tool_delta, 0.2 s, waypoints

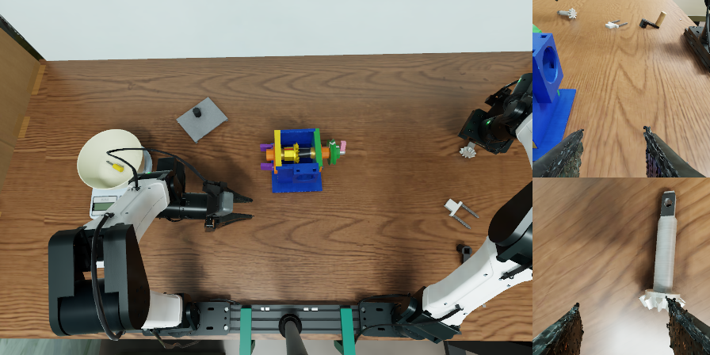R 496 716 365, 13 93 35, 86 7 -50, 49. L -73 666 167, 96 29 1, 2 -1 -100, 30. Camera 799, -4 94 34, 100 4 0

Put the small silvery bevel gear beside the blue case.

R516529496486505511501 L500500500500500500499
